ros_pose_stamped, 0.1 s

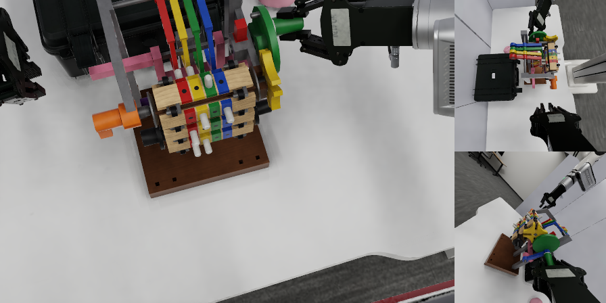R 444 -100 223, 45 82 -36, 64 -1 77, 20. L 420 182 284, 2 -17 -99, -100 0 -2, 18. Camera 110 69 822, 32 -9 -94, -27 -96 0
right_pose: {position: {x: 0.4439, y: -0.1002, z: 0.2225}, orientation: {x: -0.431, y: -0.704, z: -0.564, w: 0.029}}
right_gripper: {position: 0.0202}
left_pose: {position: {x: 0.4196, y: 0.1824, z: 0.2840}, orientation: {x: 0.706, y: -0.703, z: 0.068, w: 0.052}}
left_gripper: {position: 0.0178}

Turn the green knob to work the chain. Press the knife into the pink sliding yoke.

right_pose: {position: {x: 0.4428, y: -0.1001, z: 0.2207}, orientation: {x: -0.432, y: -0.705, z: -0.562, w: 0.030}}
right_gripper: {position: 0.0072}
left_pose: {position: {x: 0.4194, y: 0.1824, z: 0.2841}, orientation: {x: 0.706, y: -0.703, z: 0.068, w: 0.052}}
left_gripper: {position: 0.0166}
